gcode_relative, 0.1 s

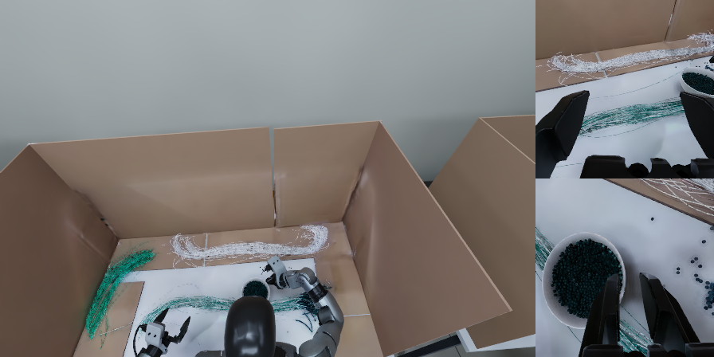R 307 -31 77, 31 54 -78, 57 -76 -30, 17. L 156 288 179, 91 -33 -26, -33 -94 4, 82. Camera -67 -36 1089, 68 0 -73, -2 -100 -2

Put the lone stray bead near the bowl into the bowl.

T1 G91 G1 X0.2 Y-0.4 Z-0.3 A0.0 B0.0 C0.0 S17.5
